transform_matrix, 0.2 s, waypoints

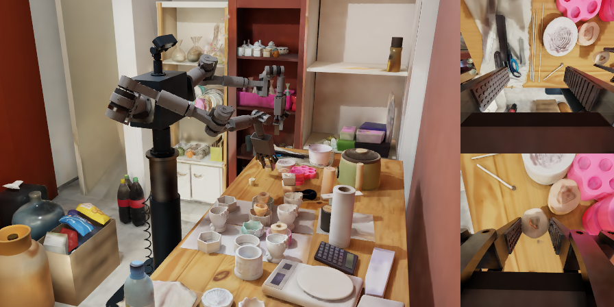R 437 188 60, 10 42 -90, 97 -23 0, 41. L 432 397 176, -1 0 -100, 0 -100 0, 81. Camera 932 -1741 851, -32 88 -34, 94 34 0
right matrix: 0.212 0.972 0.098 0.437 0.878 -0.233 0.418 0.188 0.429 -0.002 -0.903 0.060; gripper: 0.041
left matrix: 1.000 0.003 -0.007 0.432 0.003 -1.000 0.001 0.397 -0.007 -0.001 -1.000 0.176; gripper: 0.081

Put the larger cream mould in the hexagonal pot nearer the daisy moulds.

right matrix: 0.192 0.978 0.077 0.440 0.882 -0.207 0.424 0.173 0.431 -0.014 -0.902 0.061; gripper: 0.022
left gripper: 0.080
